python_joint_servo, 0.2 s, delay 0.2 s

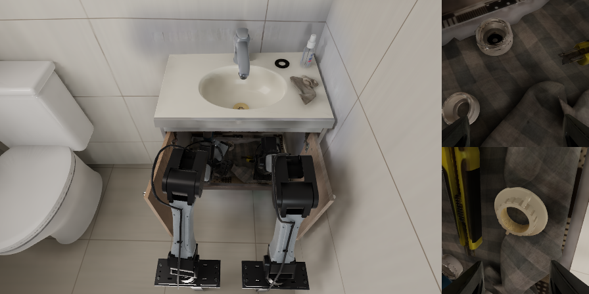R joints 1 112 57 -11 -7 93, 405 -114 383, 40 13 -91, -92 3 -40, 50. L joints -7 121 51 26 15 13, 455 40 376, 65 -35 -67, -45 -89 3, 71. Camera -114 13 1293, 57 3 -82, 3 -100 -2
right.servo_j([0.010, 1.959, 0.992, -0.189, -0.122, 1.617])
right.gripper.move(0.050)
left.servo_j([-0.119, 2.109, 0.886, 0.449, 0.270, 0.226])
left.gripper.move(0.071)

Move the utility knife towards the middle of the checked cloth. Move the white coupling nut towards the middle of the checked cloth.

right.servo_j([-0.038, 2.271, 1.427, -0.378, -0.170, 1.666])
right.gripper.move(0.048)
left.servo_j([-0.092, 2.351, 1.281, 0.294, 0.346, 0.310])
left.gripper.move(0.070)
